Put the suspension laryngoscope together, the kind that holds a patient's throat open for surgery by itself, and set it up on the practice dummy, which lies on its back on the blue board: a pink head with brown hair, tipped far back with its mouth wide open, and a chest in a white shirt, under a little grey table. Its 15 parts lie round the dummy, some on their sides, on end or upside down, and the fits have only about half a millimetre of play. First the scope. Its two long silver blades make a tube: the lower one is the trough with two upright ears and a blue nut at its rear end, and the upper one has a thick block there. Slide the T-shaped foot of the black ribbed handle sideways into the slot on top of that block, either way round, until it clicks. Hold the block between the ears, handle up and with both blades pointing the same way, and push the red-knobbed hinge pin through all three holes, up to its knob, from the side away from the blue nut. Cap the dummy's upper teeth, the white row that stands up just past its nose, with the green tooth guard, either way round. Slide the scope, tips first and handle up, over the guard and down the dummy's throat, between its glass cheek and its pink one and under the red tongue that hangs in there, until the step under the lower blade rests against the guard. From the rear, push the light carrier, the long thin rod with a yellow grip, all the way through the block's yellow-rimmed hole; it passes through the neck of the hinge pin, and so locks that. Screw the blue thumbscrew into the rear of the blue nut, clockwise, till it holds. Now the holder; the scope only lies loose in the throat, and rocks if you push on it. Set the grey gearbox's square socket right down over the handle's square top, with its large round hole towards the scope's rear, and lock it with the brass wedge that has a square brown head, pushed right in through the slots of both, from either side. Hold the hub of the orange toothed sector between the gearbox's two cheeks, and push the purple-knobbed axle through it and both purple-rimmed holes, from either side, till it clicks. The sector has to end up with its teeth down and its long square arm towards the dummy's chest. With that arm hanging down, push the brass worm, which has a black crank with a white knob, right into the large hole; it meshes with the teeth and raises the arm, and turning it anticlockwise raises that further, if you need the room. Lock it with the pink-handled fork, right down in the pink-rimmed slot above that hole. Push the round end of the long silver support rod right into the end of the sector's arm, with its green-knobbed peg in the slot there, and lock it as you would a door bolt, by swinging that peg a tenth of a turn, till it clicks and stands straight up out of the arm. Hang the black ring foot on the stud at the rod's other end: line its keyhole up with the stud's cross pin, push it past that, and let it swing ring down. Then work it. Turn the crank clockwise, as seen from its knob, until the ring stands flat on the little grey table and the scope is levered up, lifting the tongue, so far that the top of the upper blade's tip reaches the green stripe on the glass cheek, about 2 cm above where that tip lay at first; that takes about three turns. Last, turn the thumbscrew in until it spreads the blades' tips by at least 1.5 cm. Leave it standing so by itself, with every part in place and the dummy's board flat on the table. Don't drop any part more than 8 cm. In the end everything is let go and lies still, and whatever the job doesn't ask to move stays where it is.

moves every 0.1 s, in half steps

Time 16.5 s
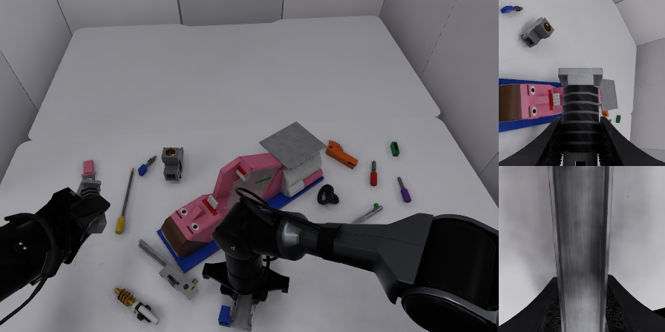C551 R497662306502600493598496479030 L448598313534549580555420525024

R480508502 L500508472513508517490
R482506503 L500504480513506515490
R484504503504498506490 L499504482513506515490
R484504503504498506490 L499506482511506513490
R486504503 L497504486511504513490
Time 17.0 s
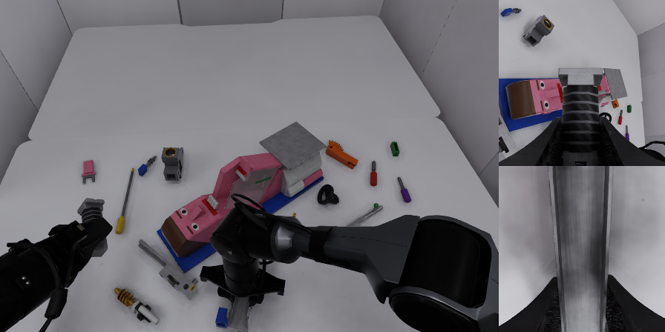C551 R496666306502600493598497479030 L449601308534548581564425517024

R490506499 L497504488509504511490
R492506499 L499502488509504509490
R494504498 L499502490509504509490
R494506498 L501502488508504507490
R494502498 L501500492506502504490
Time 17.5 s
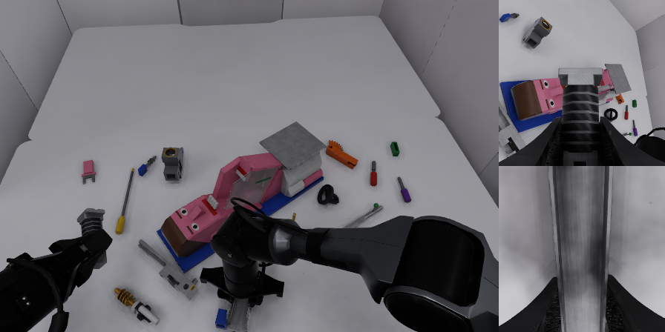C551 R496668306501600494598497479030 L449603305534546582569429511024

R494498498 L500498496
R494496498 L498496500
R494494498 L498496502
R494494498 L498496502
R494494498 L498496502
R494494500 L498496502
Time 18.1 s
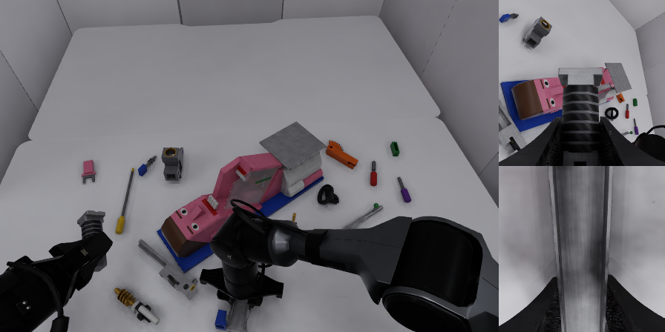C551 R496668306501600494598497479030 L449603304534546582570429510024

R496494500 L498496502
R496494502 L498496502
R498496502 L498496502
R498496502
R498496502
R498496502
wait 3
R498504500
R498510500
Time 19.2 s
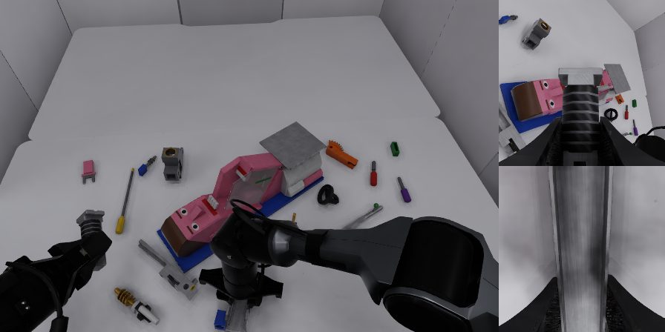C551 R495668306501600494598498480030 L449602304534545582570429510024

R498514498
R498520498
R500520496
R504518494
R506516494
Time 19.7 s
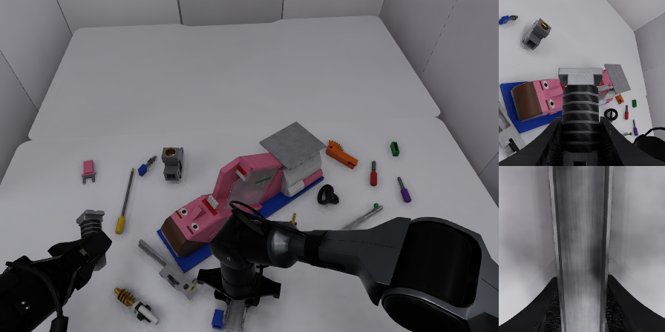C551 R494669306499600495598500480030 L449602304534545582570429510024

R506514494
R506514494
R506514494
R506512496
R504508498
R502504500
hold
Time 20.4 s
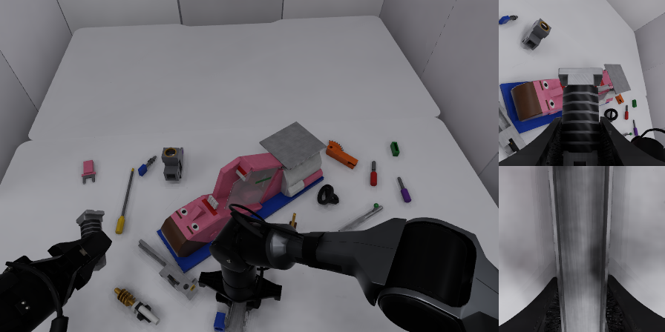C551 R495670306500600494598498480030 L449602304534545582570429510024

hold
hold
R500500500500502500514
R500500500500502500514
R500500500500502500511
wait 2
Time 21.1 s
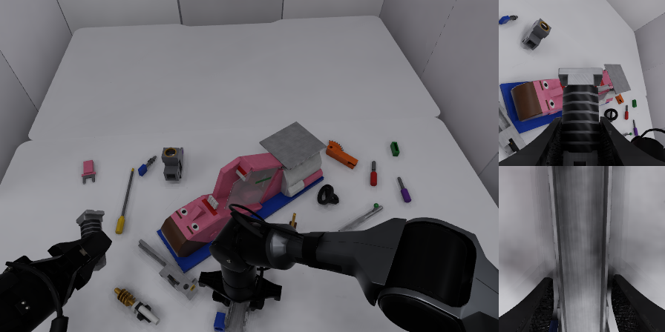C551 R495671306500600494598498479042 L449602304534545582570429510024

hold
hold
R500460502500496500500
R502420504502492500500
R493420510508478503500
R485438511514466503500
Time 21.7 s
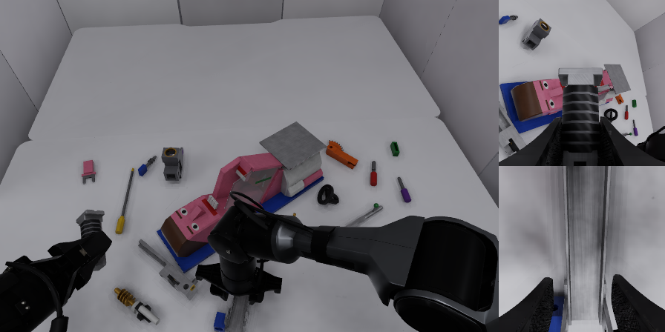C551 R494662307499600496599501484042 L449602304534545582570429510024

R479466510518456503511
R477480510520454504511
R471480512522452506506
R467480513523452508500
R465478513523452508500
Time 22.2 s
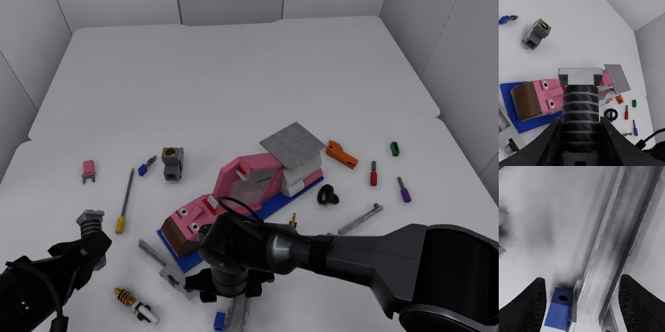C551 R490660307497600504599503511053 L449602304534545582570429510024

R465476511524452506500
R467476507524452506500
R465474507524452506500
R465470505524452506500
R468470504524452504500
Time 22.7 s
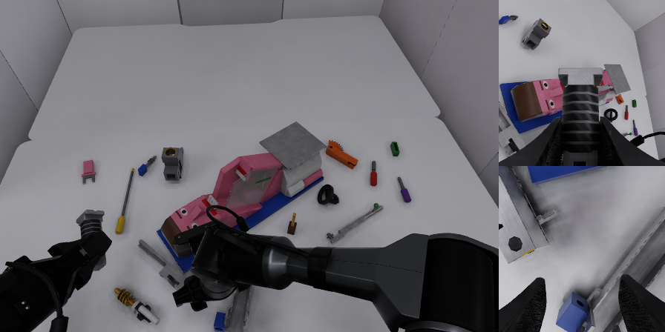C551 R483658308490598515591503541053 L449602304534545582570429510024

R468470502524452504500
R468470500524452504500
R466470499524452504500
R466470499526452502500
R470482504522464502500
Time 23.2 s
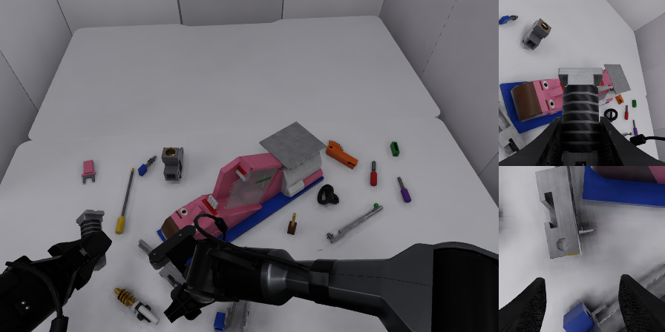C551 R477654307481595523574498567053 L449602304534545582570429510024

R475494506516474501500
R481500509510482501500
R483506509508486501500
R483510509508488501500
R481508511508488501500
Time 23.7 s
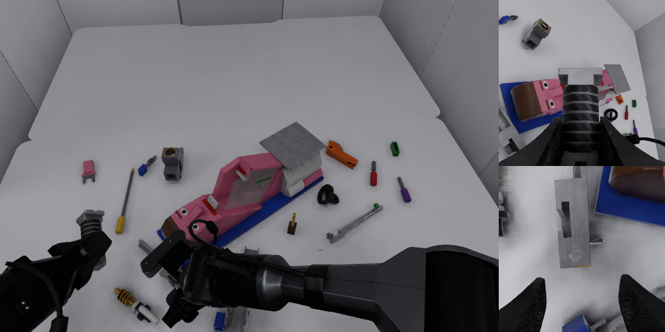C551 R474655307478594526565494575053 L449602304534545582570429510024

R481506511508488501500
R485500509508490503500
R487496507506492502500
R490494505506494502500
R492494505504496500500
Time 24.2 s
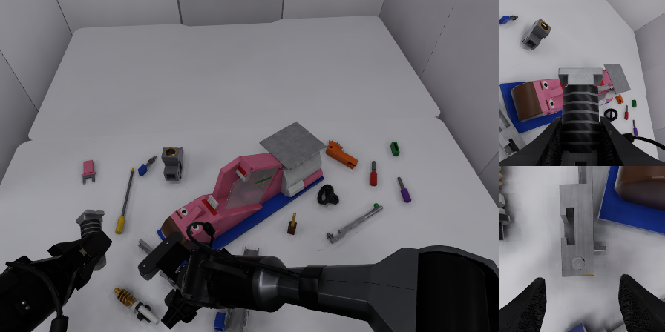C551 R473656308477593527563493577053 L449602304534545582570429510024

R492494505504496500500
R494494506504496500500
R494496504
R496496502
R496498502
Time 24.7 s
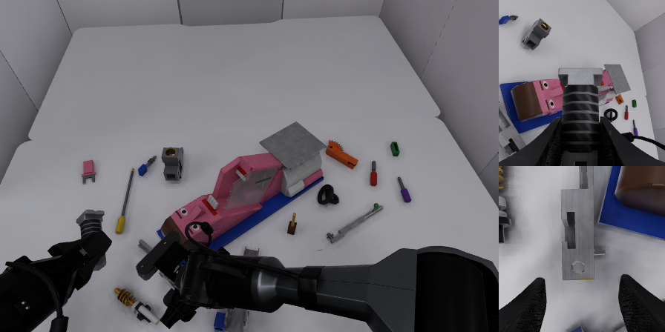C551 R472656308476593528562492578053 L449602304534545582570429510024

hold
hold
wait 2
R496514504
R494526506
R492532505500498502500
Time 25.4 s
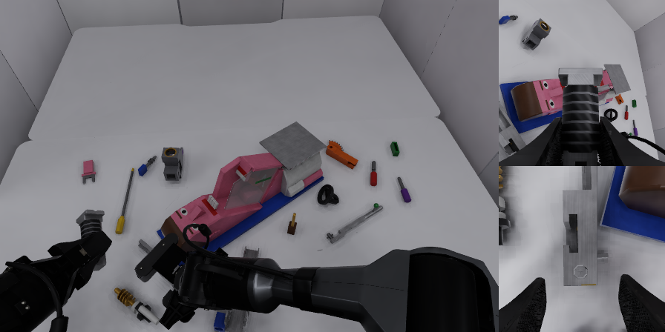C551 R471658308476593528561492579053 L449602304534545582570429510024

R494522506
R495518508
R497518510
R499518510
R497518510
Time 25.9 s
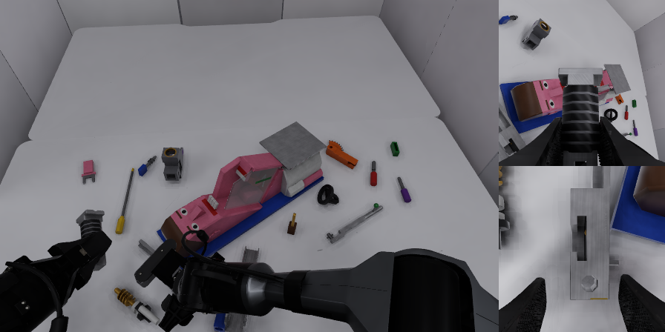C551 R470663308475593528560492580053 L449602304534545582570429510024

R497516512
R495514514
R497510512
R499504510
R501500508
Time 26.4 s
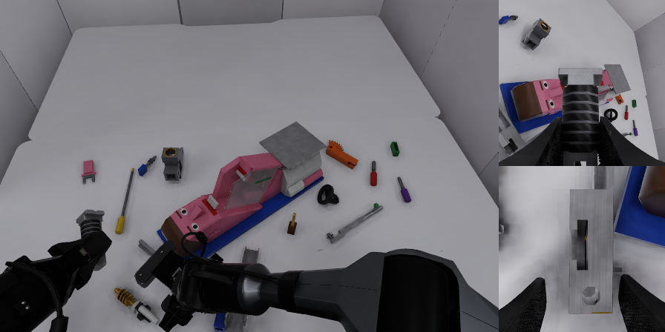C551 R469665309476593528559492580053 L449602304534545582570429510024

R502500506500504502460
R502500506500504500460
R502500506500504500462
R502500504500502500476
R502500504500502500476
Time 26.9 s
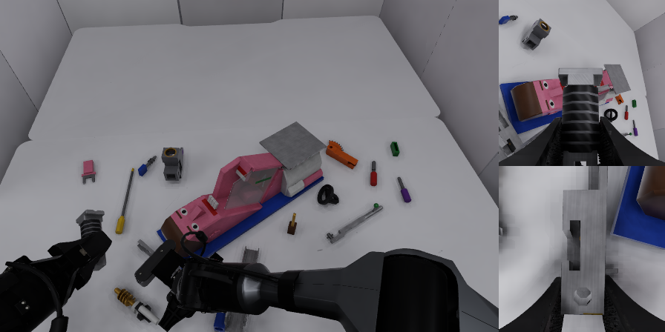C551 R469665310475593528560492580026 L449602304534545582570429510024

R502500502500502500476
hold
hold
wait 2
R502470500500502502490
R502440500498502504490
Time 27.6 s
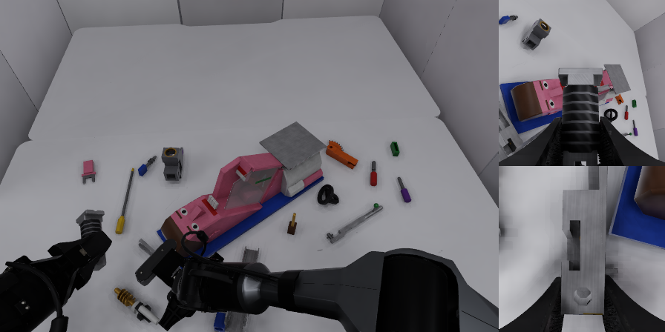C551 R470665310476593528561492579026 L449602304534545582570429510024

R502418498498504506490
R492402493496506522490 L516480505497502488490
R487400489495508538490 L529460508496502474490
R485408485494510546490 L543444511493504461490
R483418483494510550490 L553442510487506455490
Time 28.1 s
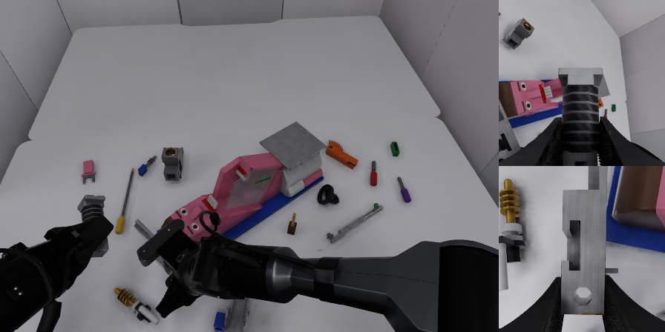C551 R470649310463589528566504575026 L453594306540540583559420510024

R485420483494510550490 L560444507483510455490
R487418483494510552490 L562444505479510454490
R489414483494510552490 L562448503477512454490
R491412483494512552490 L562448501477512454490
R497410484492512552490 L562452499475514456490
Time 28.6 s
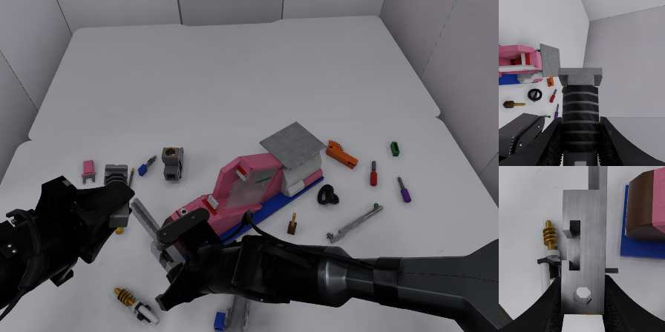C551 R469636307441575529568527569026 L464580308556532577531406517024

R501410484492510554490 L564454497473514458490
R507408485494508554490 L565458495471514460490
R511406485496510554490 L565460495469514459490
R517404483496508552490 L563464493467516461490
R521402486496508552490 L565468493467516463490
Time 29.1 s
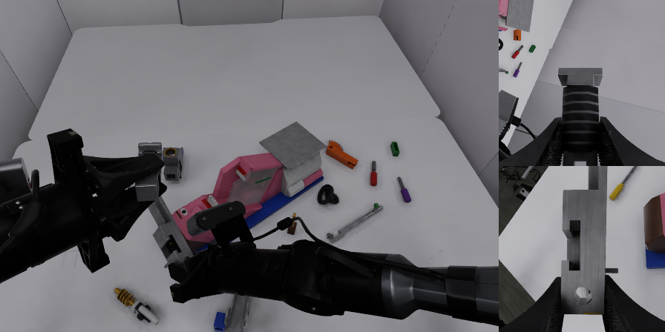C551 R473622305423556531561550561026 L476569308570526567505405532024

R527402484494510554490 L567474489465518465490
R531404484496508554490 L567478489465518465490
R537404483498506552490 L567486487462516469490
R543404483496508554490 L569490485460518471490
R549404484496508554490 L569498487458516473490
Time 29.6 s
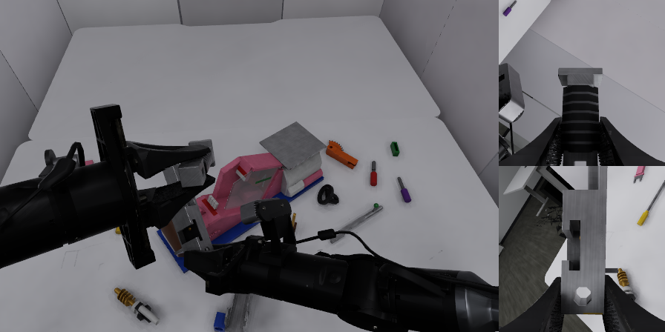C551 R480608302412532535546570554026 L489565306582523552488417555024

R553406484496508554490 L567500487458516475490
R559408485496508554490 L567510485458514477490
R564412483498508552490 L565516485458514479490
R547432488499506540490 L547516490469510488490
R527452494502504526490 L543524489471510490490
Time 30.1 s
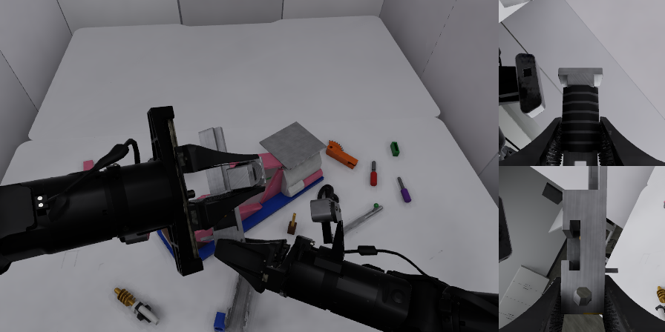C551 R490596299408508539528582549026 L500566304589522540482437575024

R510468499503502516490 L541530487471508492490
R506476498503502510490 L541532487471508492490
R506478498503502510490 L519536489474506496490
R506478498503502508490 L503540490480506498490
R504480498504500506490 L493540489486506501490
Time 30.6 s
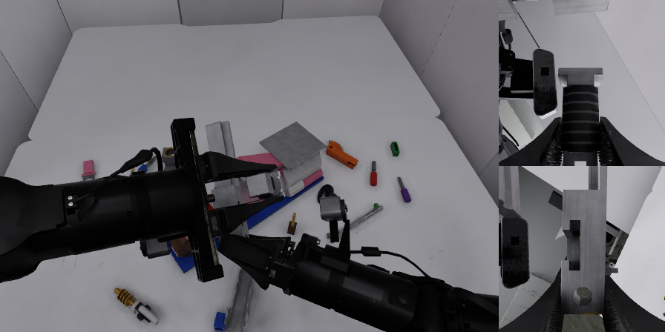C551 R492593300408504540525584549026 L504569303591522535480449584024

R502486498 L493536487488508503490
R500492498 L493530485492508503490
R498496498 L493528485492508501490
L491528485492508501490
L491524483494506502490
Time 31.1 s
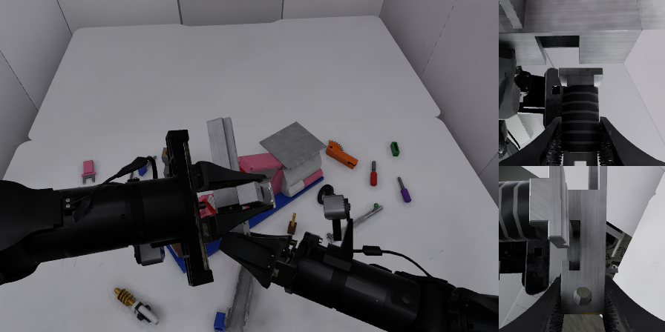C551 R492592300408503540524584549026 L502574303591524533481454587024

L495518484496506502490
L499514484498506502490
L501512486498506502490
L503512486498506502490
L503510486498506502490
L503510486498506500490
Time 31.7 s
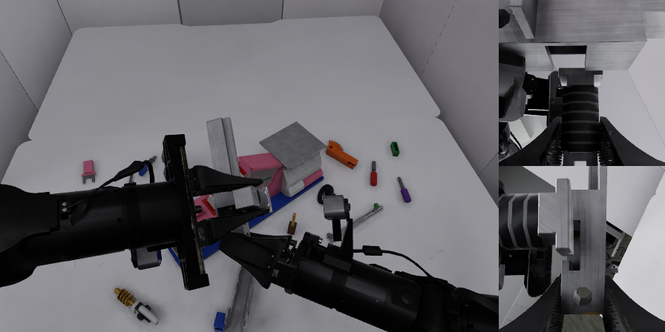C551 R492592300408503540524584549026 L501575302591525532482455587024

L503508488498506500490
L501506492
L500502496
hold
hold
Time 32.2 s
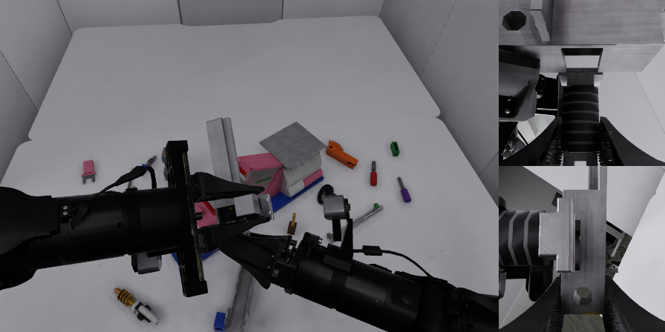C551 R492592300408503540524584549026 L502576301592525530484455588024

hold
L496502502
L492504503
L488506503498498500490
L488504501
L492502499
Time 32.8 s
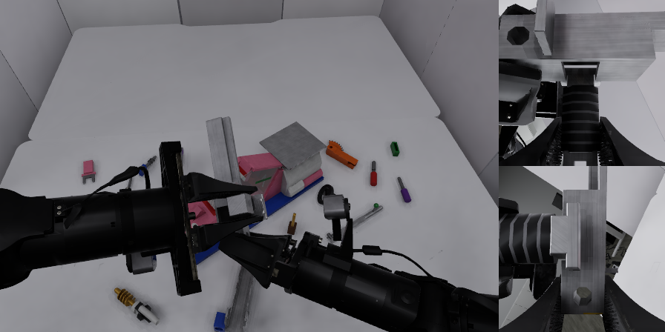C551 R492592300408503540524584549026 L500577301592525530483456588024

hold
hold
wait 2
L494502502
L490502501
L492502499
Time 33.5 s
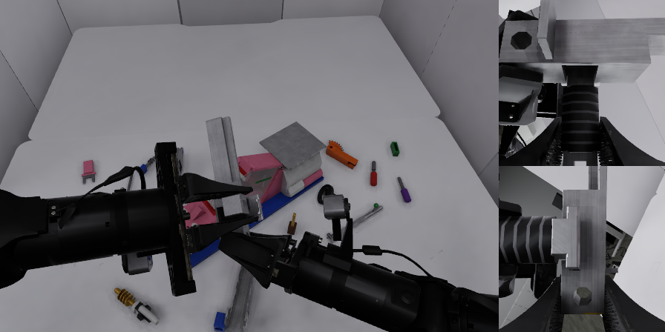C551 R492592300408503540524584549026 L499577301592525530483456588024

L496500500
hold
hold
hold
L494502500
L488504501
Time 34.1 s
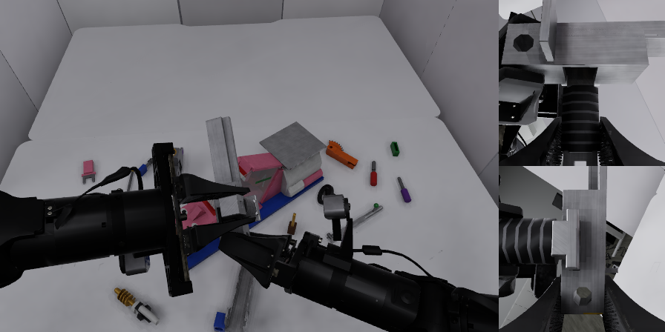C551 R492592300408503540524584549026 L498577301592525530483456588024

L490504501
L488504499
L486504499
L490502499
L496502500
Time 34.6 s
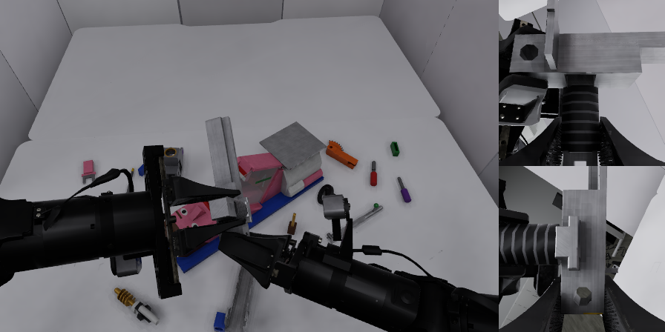C551 R492592300408502540524584550026 L495578301592525530483456588024

L498502502
hold
hold
R504496502502502502490 L485510509502496504490
R506490504 L475518516502492506490
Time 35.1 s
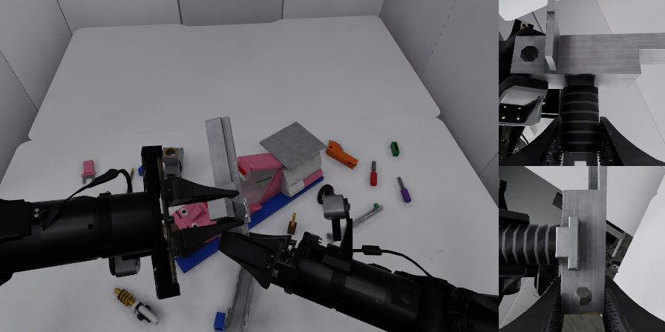C551 R491592300408502540524583550026 L495578301592525530483456588024

R508486507502502506490 L466526521503490510490
R508482507503502508490 L464530525503488512490
R506482502503502508490 L472526524503490510490
R508480505503502508490 L478524522505494512490
R510480505503504508490 L480522525505496512490
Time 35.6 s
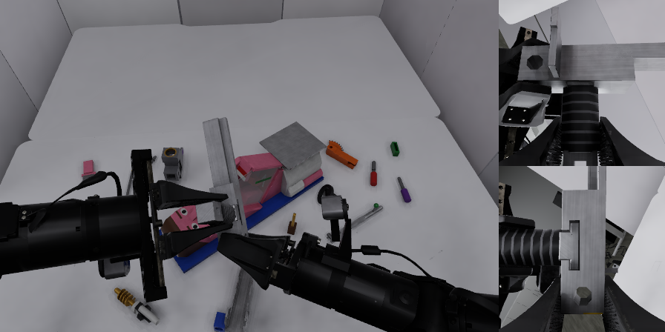C551 R491592299408503539523583550026 L492579301592526530484456588024

R510480507503504508490 L480522527505492508490
R511480509504504506490 L480522529506490502490
R511480509504504506490 L482522529504484506490
R511480509504504506490 L484522529501480510490
R511480509503504508490 L484520529499482516490
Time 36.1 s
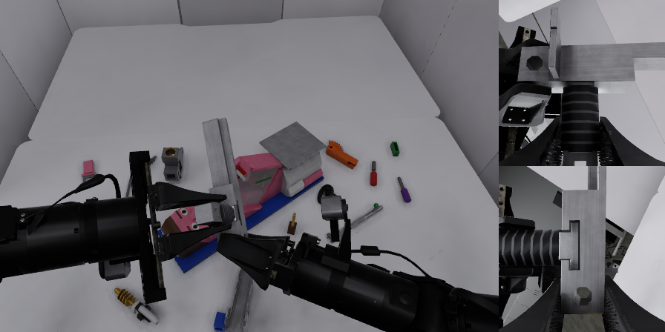C551 R491592299408503539523584550026 L492579301592524530483455588024

R511480509503504508490 L484520529500486520490
R511480509504504506490 L484520527503490514490
R511480509504504506490 L482520529503490508490
R510484507502504506490 L486516523504492504490
R508488507502504504490 L491512517502494504490
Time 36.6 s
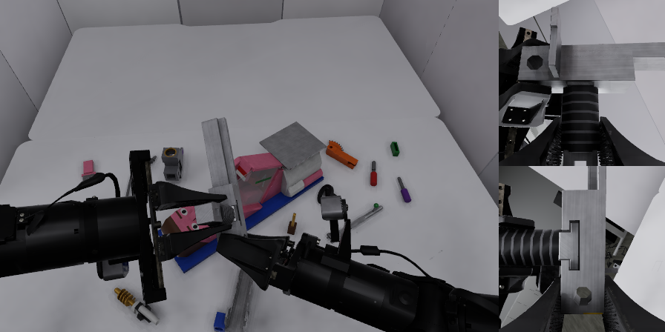C551 R491592299408502539523583550026 L492579300592526530484455588024

R508492505 L493510515502496502490
R508494505502502502490 L495508514
R506496504 L497506510500498500490
R504500502500502500490 L502502506498498498490
R504502502 L504498502498500498490
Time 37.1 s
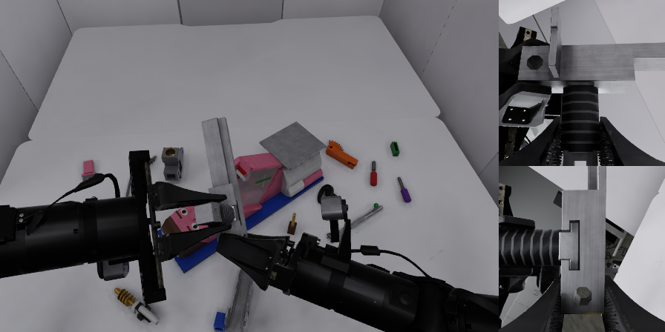C551 R491592299408502539523583551026 L492579300592525530483455588024

R504502502 L504500504
R504502502 L502500504
R504502502 L502500506
R504502502 L502500506
R504502502 L502500506
R504502502 L501500508
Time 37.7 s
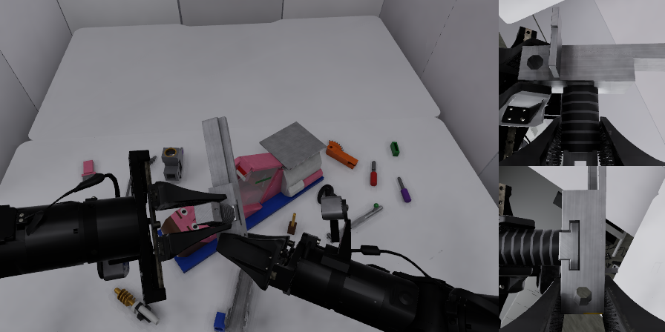C551 R491592299408502539524583551026 L492579300592525530483455588024

R504502502 L502500506
L502500504
hold
hold
hold
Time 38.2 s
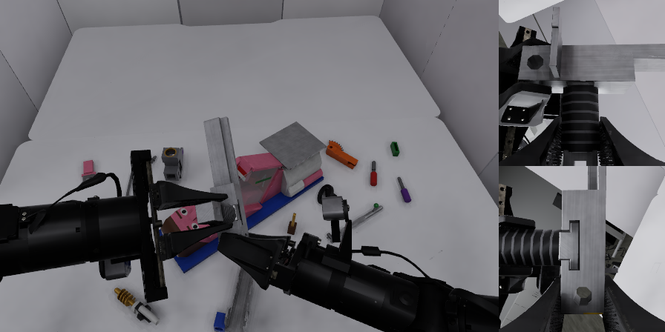C551 R491592299408502540524583550026 L492579301592525530483456588024

hold
R500500498500500500514
R500500498500500500514
R500500498500500500511
R500508500
R498510500
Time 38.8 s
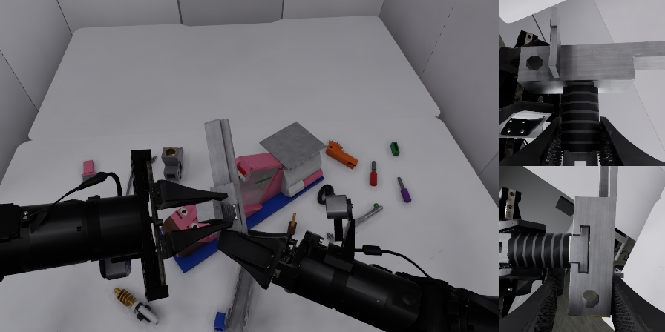C551 R492591300408500540522583551038 L492579301592525531482457588024

R498510500
R498510500
R527512488
R554514478498500494500
R548512482
R535512519503512490500
R528516552505522486500
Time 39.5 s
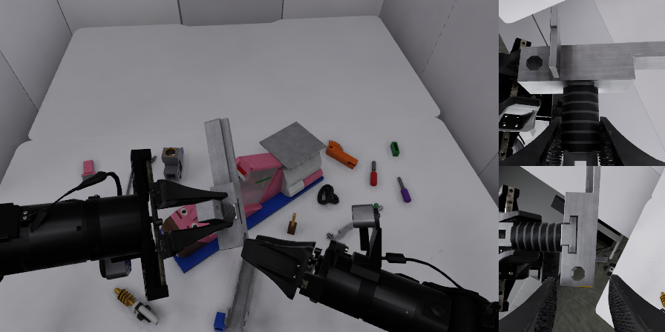C551 R499593299410503543527582551038 L492579301592525531482456588024

R526516558507522487500
R523516568507526485500
R520516576507526483500
R516516573505526482500
R518518576505526482505
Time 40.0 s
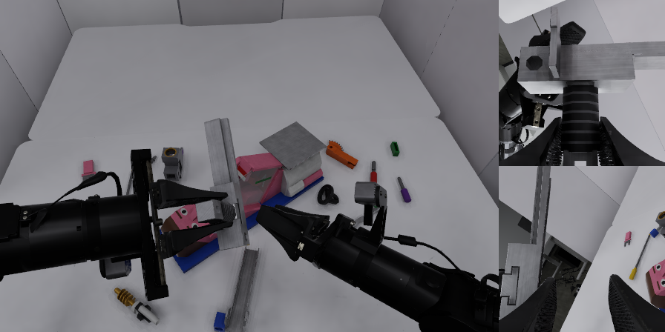C551 R504596312419510559544576548039 L492579301592525531482456588024

R520522578506526480505
R518522574503524482500
R522524574502524480500
R526528576502524478500
R525528572502522480500
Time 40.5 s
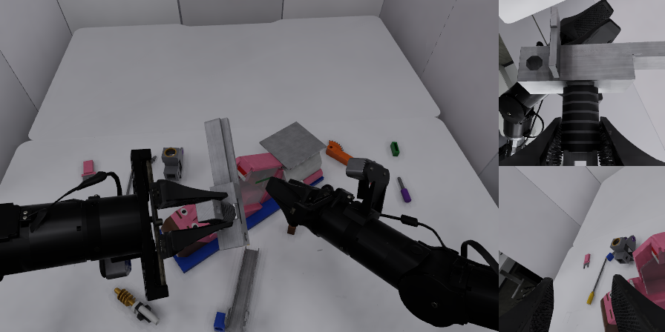C551 R510601327433518572561568540042 L492579301592525531483456588024

R529532570500522478500
R533534571500522478500
R533534567500522478500
R535538567498522478500
R539540567496522478500
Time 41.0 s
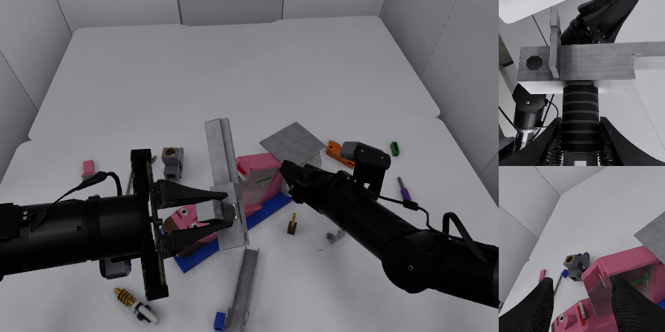C551 R517608341449527581576558529042 L492579301592525531483456588024

R539540563496520478500
R542542559494520477500
R546546558492518477500
R546546556490518477500
R548548554490518477500
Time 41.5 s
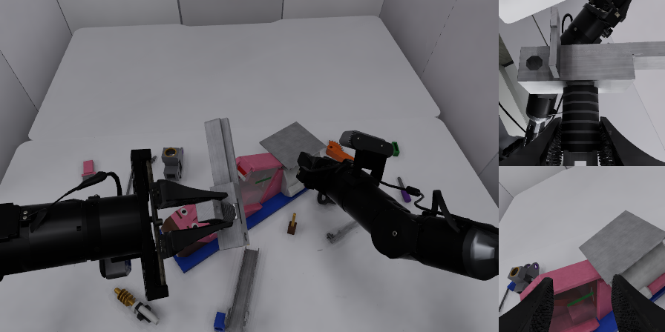C551 R528617353466538586588545515042 L492579301592525531483456588024

R550552550488516477500
R552552548488516477500
R555554544486516479500
R555556542486516479500
R557556541486514479500
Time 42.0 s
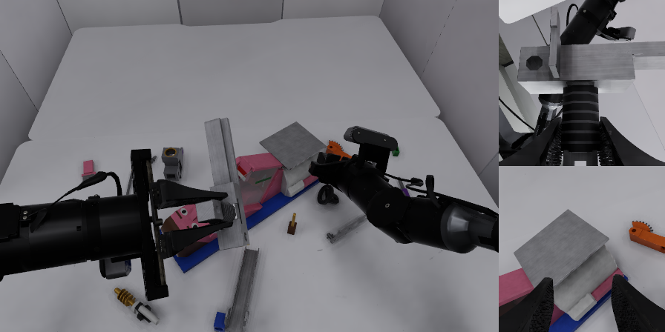C551 R539627361482548586595533501042 L492579301592525531483456588024

R557558537483514481500
R558558533481512481500
R558560531481512483500
R558560527481512483500
R558560525479510484500
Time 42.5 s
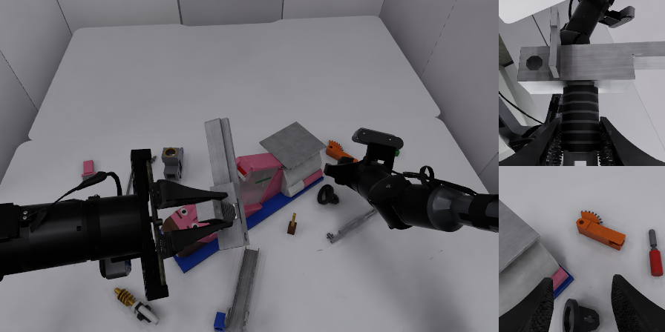C551 R553641367500561579598516487042 L492579301592525531483456588024

R558560523479510486500
R557562520479510488500
R557564518479508488500
R551558516481506490500
R535542513486504495500
